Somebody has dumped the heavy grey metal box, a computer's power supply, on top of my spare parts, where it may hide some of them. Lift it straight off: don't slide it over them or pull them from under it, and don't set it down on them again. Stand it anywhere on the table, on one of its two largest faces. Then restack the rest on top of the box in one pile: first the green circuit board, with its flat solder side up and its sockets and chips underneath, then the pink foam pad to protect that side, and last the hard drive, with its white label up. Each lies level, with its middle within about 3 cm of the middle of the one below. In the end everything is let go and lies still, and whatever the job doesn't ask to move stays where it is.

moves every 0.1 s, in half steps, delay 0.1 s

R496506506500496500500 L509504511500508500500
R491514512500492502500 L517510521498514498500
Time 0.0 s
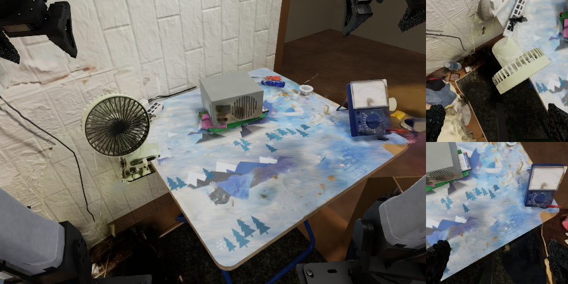C540 R564536361498586551600499506094 L427539353498589545600499508094

R484526525500484504500 L535520546498530498500
R476534539504474506500 L550528567498544496500
R463544554506464506500 L573536592502562492500
R454552565508456508500 L584536607507572490500
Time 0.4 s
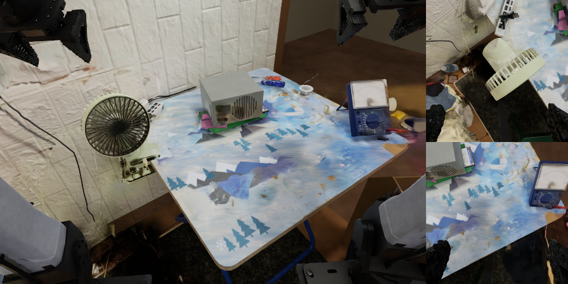C540 R562542363492588548599502513094 L433545360506592539600497491094

R447556577511448511500 L595536618515580489500
R441558583515444513500 L599532622521586487500
R439558585519442513500 L601532622529588484500
R435556586521442515500 L601532624533590482500
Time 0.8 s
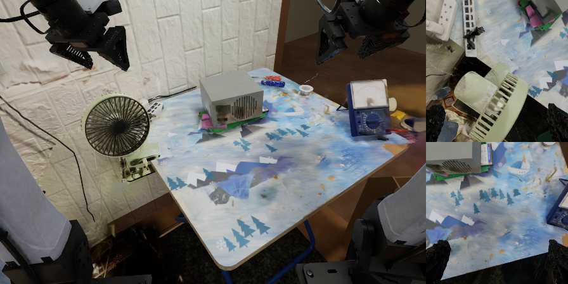C540 R557553372479587544595507532094 L444554375523591535591493459094

R435554586525442516500 L601534622541590478500
R433556586525442518500 L603534620547592477500
R433556582527442518500 L601534614554590475500
R431556582527442520500 L600532610560590475500
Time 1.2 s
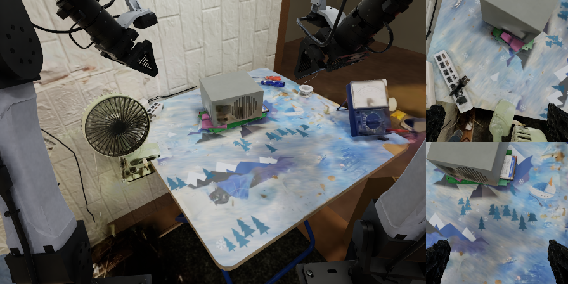C540 R548567385460582541581512557094 L458566396546583532562495422094

R431556580529444520500 L598532604564586474500
R431556578531444522500 L594532598568584472500
R431552574531446522500 L587532587570580470500
R434548570531450522500 L581530579570576470500
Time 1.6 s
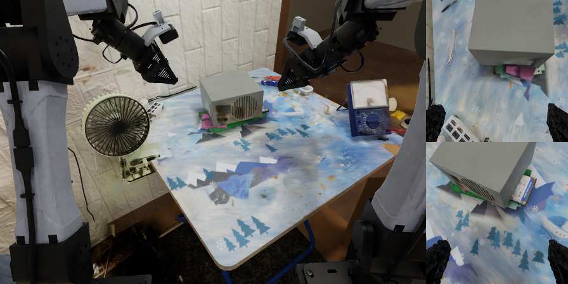C540 R542578394446576536567513573094 L468575410564571530533511406094

R436538560529458518500 L570528562564564472500
R441526557529468516500 L563528550556556475500
R449508545525478512500 L548528527539540480500
R458502536519484509500 L537530516527528484500
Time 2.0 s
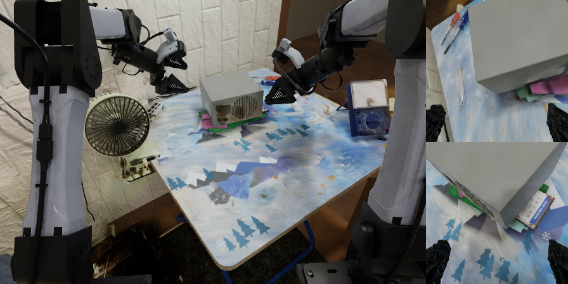C540 R534590402435569531552511585094 L477585421578556527506536407094

R471496524514488509500 L526516504517518487500
R477494517510492509500 L520508497509512488500
R483492511508492506500 L519510491501510488500
R483490509506494506500 L517510487497508490500
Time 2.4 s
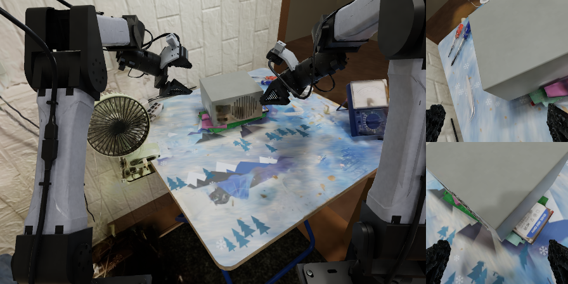C540 R532590404434567533551507586094 L478586423580553528503544410094

R484492505504494506500 L517510487497508490500
R484492505504494506500 L517512485495508490500
R484492505504494506500 L517512485495508490500
R484492503504494506500 L517512485494508492500
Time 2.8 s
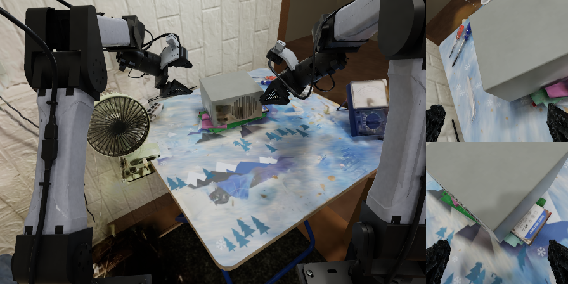C540 R532590404434567534551507586094 L478586423581552528502544410094

R484492503502494506500 L515512485494508492500
R484494503502492506500 L515512485494508492500
R484494503502494506500 L515512485494508492500
R484492503502494506500 L515512485492506492500
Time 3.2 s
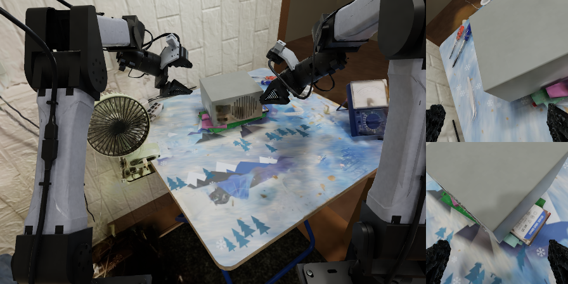C540 R532590405434567534551507586094 L478586423581552528502545411094

R484492503502494506500 L515512485492506492500
R484492503502494506500 L515512485492506492500
R484492503502494506500 L515512485492506492500
R484494503502494506500 L515512485492506492500
R486494503502494506500 L515512485492506492500
R490494503502494504500 L515510487494506492500
R492494504502496504500 L511510491494504494500
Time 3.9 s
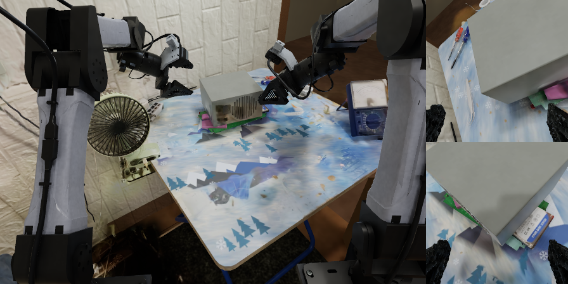C540 R531590404432566533549508587094 L479586422582551527502544410094

R494494504 L506510494496504496500
R494494502 L502506496
R494494502 L502506498
R496496502
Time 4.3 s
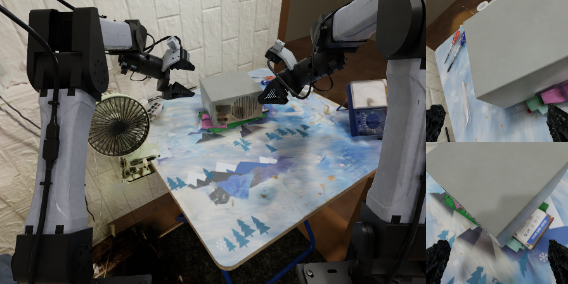C540 R531590405432565533549508587094 L480587421583550525501543410094

R496496502
R496496502
R490508505502496502489 L502522498
R483522509502496504489 L502542498
R479538515504496502486 L504562498498500500495
R477546517504496502491 L508574500500500500495
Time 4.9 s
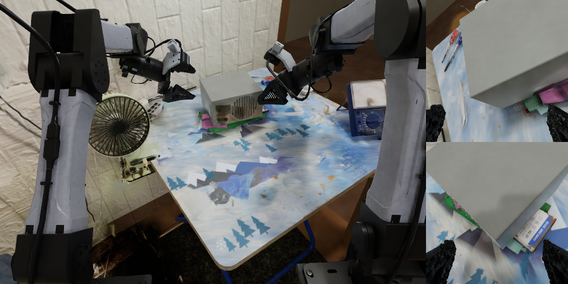C540 R530592405431565532548508587082 L480590421584549524501542409093

R477548513502498502489 L514568505502500500492
R479548509500500502493 L517556509504500500494
R482540505498502502492 L519534515504498500491
R484534503498502502494 L519522515504496500493
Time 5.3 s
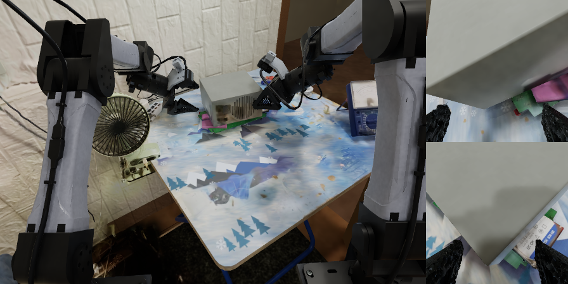C540 R526598408430564532546506589068 L483602420584549522500542409082

R486528503498504502495 L519512515502496500491
R490526501 L519510513500496500494
R484518497496502502500 L524506505496498500493
R478510497498498504500 L532502498496502498500
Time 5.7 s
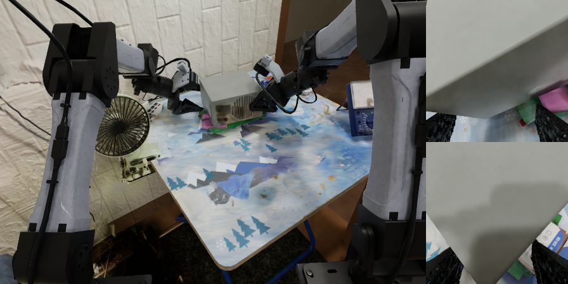C540 R524599409430563532546506589063 L485603422584548523500543410072

R468500496502496508500 L543498489494506496495
R458494494503492510500 L555496479492512494500
R444482493505488514495 L570488470490516491500
R432470492509484519495 L582482461491522487500
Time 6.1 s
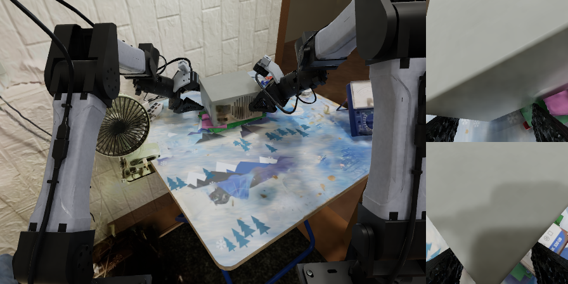C540 R524600409429563532546506589063 L486602423585548524501543410067

R422458491513482521493 L589474453489524485495
R412446491515478523504 L601466446489528481495
R410438491517476525490 L606458444489530479495
R404430490518474527490 L612452441491532477500
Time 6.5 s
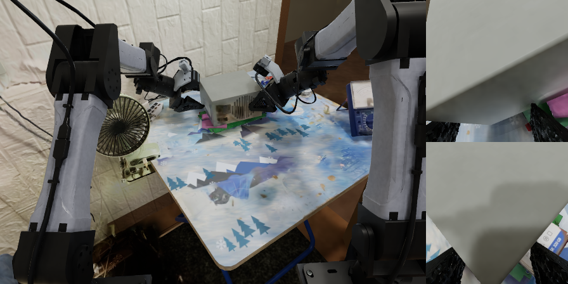C540 R524600409430563532546506588061 L486602423584548524501543410064

R406432490518474527490 L612452441491532477500
R405432488518474527495 L612454441493534476500
R405432488518472527500 L612454441493534476500
R405432488518472527495 L612454441493534476500
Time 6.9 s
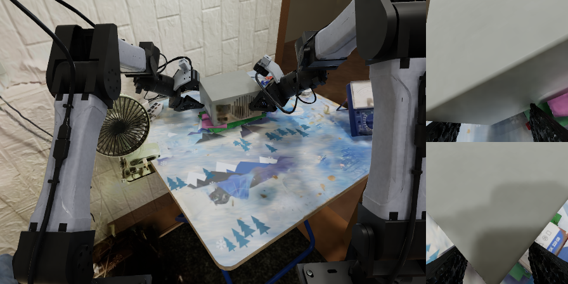C540 R524600409430563533547506588058 L486602423584549524502542409063

R405432488518472527505 L612454441493534476500
R405432488518472527500 L612454441493534476500
R405432488518472527500 L612454441493534476500
R405432488520472527500 L612454441495534476500
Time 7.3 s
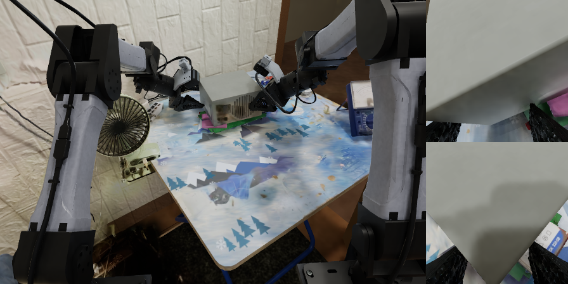C540 R524600409430563533547506588058 L486602423584549524502541409063

R405432488518472527500 L612454441495532476500
R395416484520468531500 L624422435498538468500
R385398479522464535500 L636390432502542462500
R385380479524464535500 L636372432502544460500
R385360481526464538500 L636352432504544460500
R385346481526464538500 L636336432506544460500
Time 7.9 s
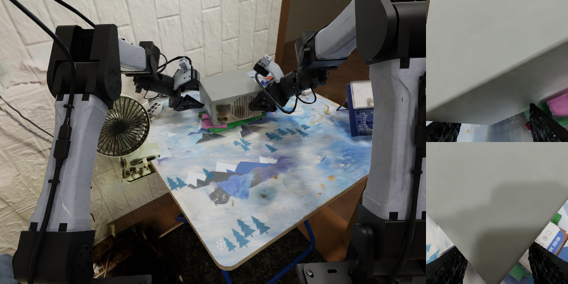C540 R524600409430563533547507588058 L486602423584549523501540408062

R385330481526464538500 L636328432508544460500
R385318481528464538504 L636318434510544459500
R385310481530464538500 L636308434512544459500
R385314479530464538490 L636312432512544459500
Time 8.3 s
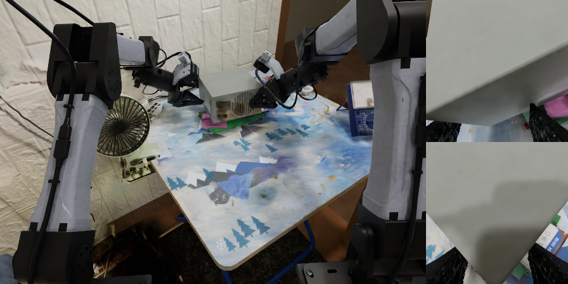C540 R524597409430564532547508588057 L486598423584550521501537407062

R385320475530464538490 L637318428512544459500
R383332475530462538495 L637330426512544459500
R368320470533456546500 L630344430512540461500
R353304477541452551500 L608350440514536465500
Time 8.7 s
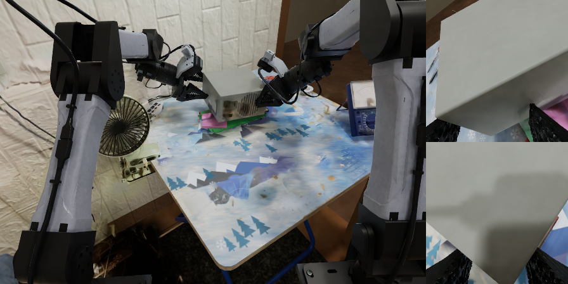C540 R529598409436570531553511584050 L489593422586548518499536407062

R355306479543452551500 L608348442516536465500
R355308479545452551500 L608348442516536465500
R357310479545452551500 L608352440516536463500
R357314479543450551500 L608356440516534465500
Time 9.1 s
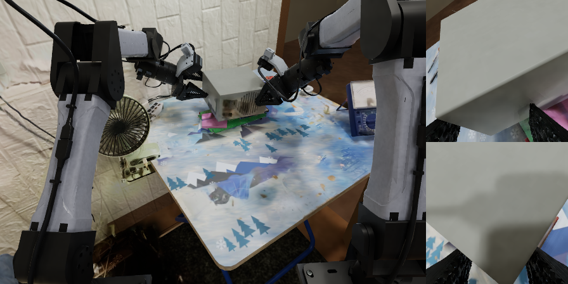C540 R528597409436570531553511584050 L489592422586548518499536407062

R357316479543450551500 L608356440516536465500
R357316479543450551500 L608356440516536465500
R357316479545450551500 L610356440516536465500
R357316479545450551500 L608356440516536465500
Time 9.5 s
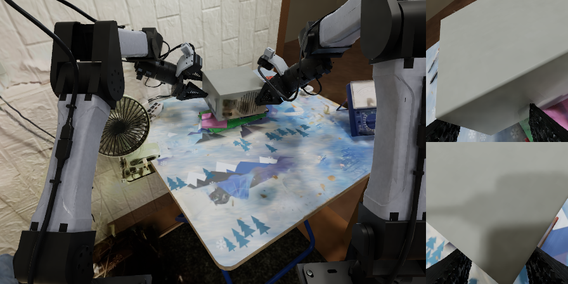C540 R528596409436570531553511584050 L489592422586548518499536407062

R351312477545448553500 L614356437514536463500
R345308475545446555500 L620354433514538463500
R341300473547444555500 L624350429514540461500
R338292468547442557500 L629346426512540461500
R338282468547442557500 L629334426512540461500
R338272466547444557500 L627324423514540461500
R344266459547444557500 L633312418514542461500
R353260453549446557500 L638304410514544461500
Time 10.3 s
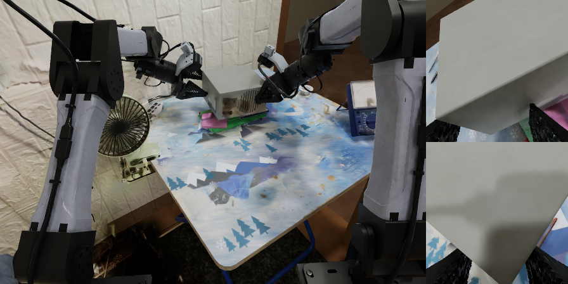C540 R528594409436570531553512584050 L489591422586548518500535406062

R371274440549450557500 L653314395514546461500
R392294427547452555500 L667330380514550461500
R411322415545456555500 L682348365514552463500
R429346412541458553500 L693366359514556463500
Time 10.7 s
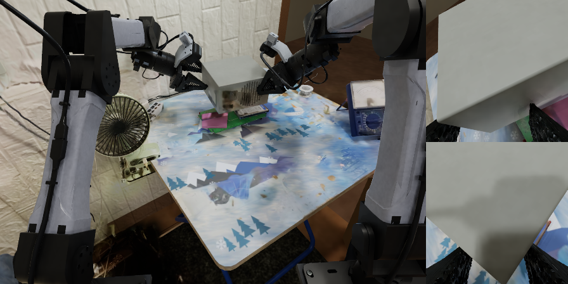C540 R529586405436569534554509584051 L491584419586547518500536407062

R435360416541460553500 L695376359514556463500
R434362426543460553500 L688372363516554463500
R434362430545460551500 L683366361518552463500
R438360436547462551500 L678360362520552463500
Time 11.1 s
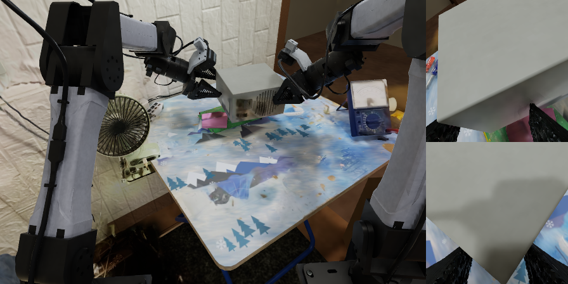C540 R539588394438570535559512580051 L501586410587547511494533406062

R440364436547464551500 L677360360522552463500
R444370439547466551500 L677364358520554463500
R446378437545468551500 L673368354518554463500
R448382439543468551500 L671370352518554463500
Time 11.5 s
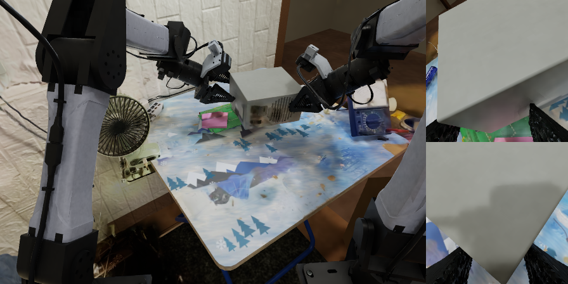C540 R548588384440569540563511577051 L511586402588547507489534407062

R450386439541470549500 L667370350518554463500
R451388441541472549500 L665368350518554463500
R451392445541476549500 L661368349518554463500
R449400447541478549500 L657372349518554461500
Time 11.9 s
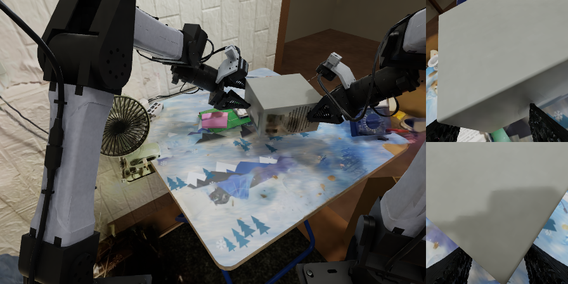C540 R556588375441569542566511574051 L519586395588548503485534407062

R440416460537476550500 L645394358514552463500
R434432470535476552500 L636414366512550465500
R421442487533474554500 L623430379508548464500
R412452497533474556500 L615446389506546464500
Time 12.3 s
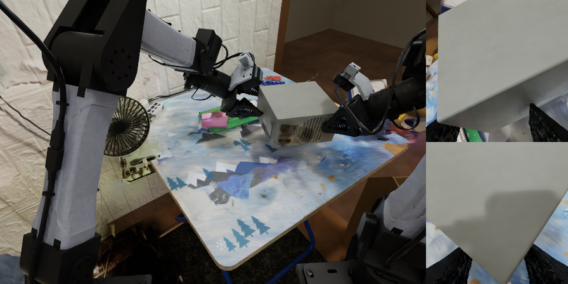C540 R562591368443570544569511572051 L526589389588548500481534408062

R407458507533474556500 L608458398506546466500
R407464509531474556500 L608470402504546466500
R409458509531476556500 L610470400502546464500
R407450509531476556500 L610464400504546464500
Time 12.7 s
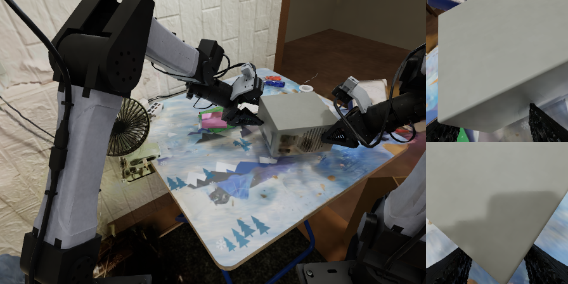C540 R562599367442570543568513572051 L526597388587549499481532407062

R407440509531476554500 L610452400506546462500
R409436509533478554500 L610444402506548462500
R407436507531478554500 L610444402508548462500
R408438503527478554500 L610446400506548462500
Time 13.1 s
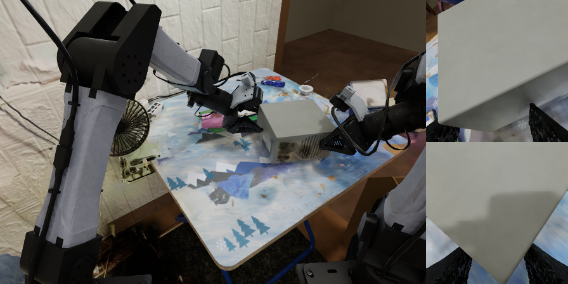C540 R562603367442570543568512572051 L527601388587549499481532407062

R410440501523478551500 L606448402506546464500
R412446497519480549500 L604452406508546464500
R416458493515482547500 L596468410506542470500
R420470489511484543500 L587484413503538476500
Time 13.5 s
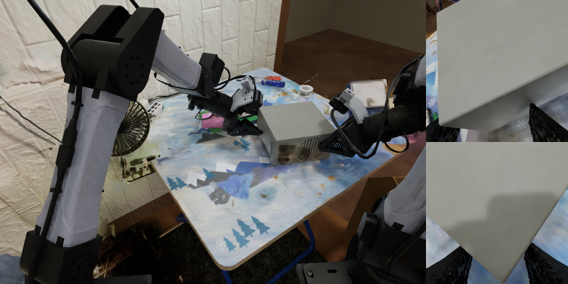C540 R562604367443569543568511572051 L527603388587549499481532407062

R419468487509484543500 L587480411503538476500
R419468487509484543500 L587480411503538476500
R419468487509482543500 L587480411503538476500
R419468487509482543500 L587480411501538478500
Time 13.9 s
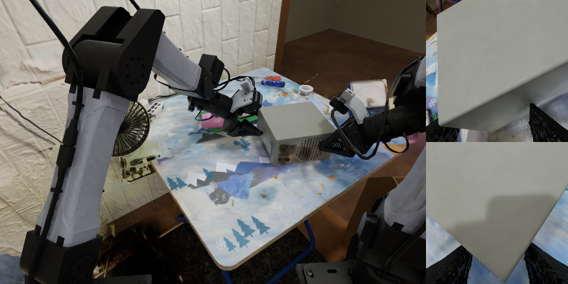C540 R563604368442569544568511572051 L527603388588548500482533407063

R419468487509482543500 L587480411501538478500
R419468487509482543500 L587480411501538478500
R419468487509482543500 L589478411501538478500
R419466487509482543500 L587480411501538478500
R434472492508486533500 L570482430497528484500
R450476497505488524500 L551484447495520490500
R470486498503492516505 L534490468496512494500
R488494499502496506505 L515496487498506498500
R498488496502498504517 L497492490500504498513
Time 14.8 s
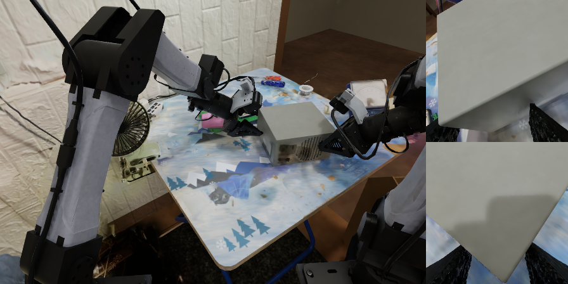C540 R562604368441568544568511573055 L527603388588548500482533407062

R511480491500500500514 L478486493500502500514
R523460483500500500527 L466466492500500500524
R529442476498500500521 L454446491498498502517
R528414472496500498511 L446412507498494502508
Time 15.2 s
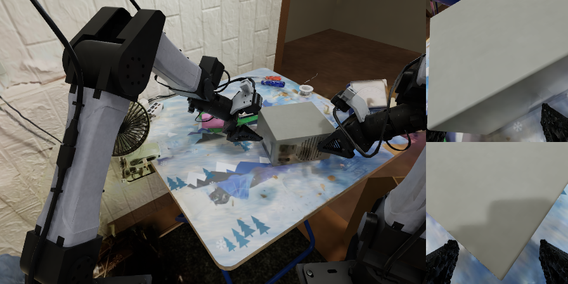C540 R565601368442568544567510573088 L526604386588548496479531407091

R516390469496498496500 L440374525500488502500
R475384486491496483500 L442386573492472506500
R442392503486496471500 L443412613483456511500
R405432518480502469505 L452448629469440520500
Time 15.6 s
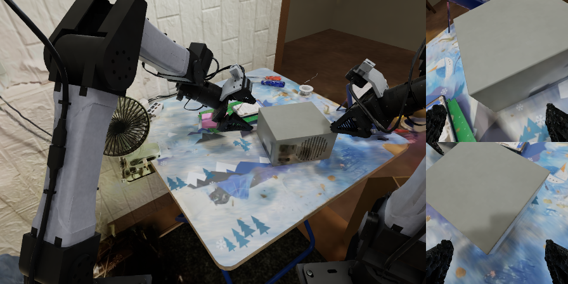C540 R565584371446571545565501576088 L519591394588548503487529405091

R392464530476512471505 L460492628454428529500
R408496535475524478500 L484532601446424533500
R425504548481532481500 L501542578444422535500
R455502551489534485500 L515548557454432531500
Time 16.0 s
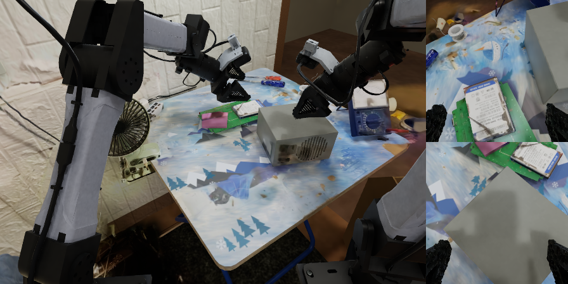C540 R545580374451580534561503579093 L517588411580557518511515402091

R475506549491532489500 L529548544464442526500
R500502534496526492500 L518554529477458521500
R511496525500520492500 L502558526485470515500
R515492517502514494500 L486536525493478512500
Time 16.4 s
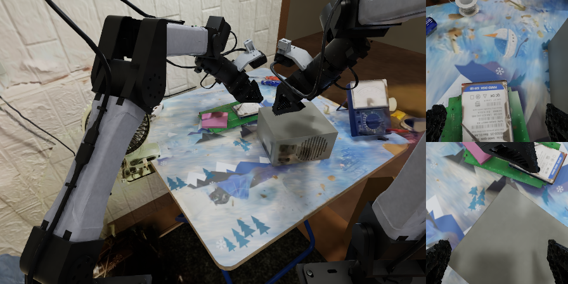C540 R538582379458584533568505574093 L525596415570568522529501404091

R513490515504510494500 L482510527500482508500
R511490513504508494500 L484488527504486506500
R511492513504508494500 L484480527506488504500
R509492513504508494500 L484482525506488504500
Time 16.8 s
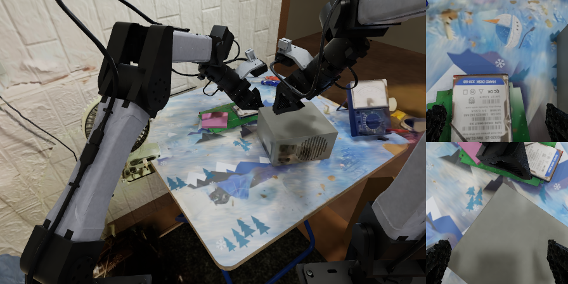C540 R538582379459585534569505572093 L525601415567571522533498406091

R509492513504506494500 L485490521504488504500
R509492513504506494500 L485490519504490504500
R509490511504506494500 L485490519504490504500
R509490511504506494500 L485490519504490504500
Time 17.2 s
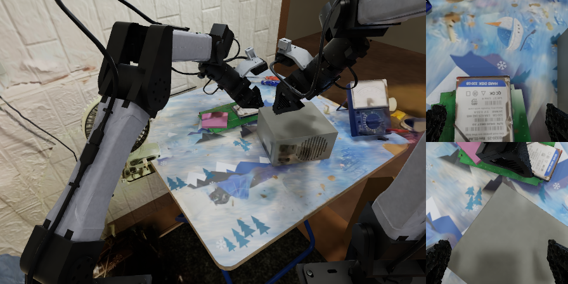C540 R539582379459585534570505571093 L525600416567571523533498406091

R509490511504506496500 L485490519504490504500
R509490511504506496500 L485490519504490504500
R509492511504506496500 L485490519504490504500
R509490511504506496500 L485490519504490504500
R509490511504506496500 L487490517504492504500
R509490511504506496500 L489488515504494502500
R509490511504506496500 L491490512
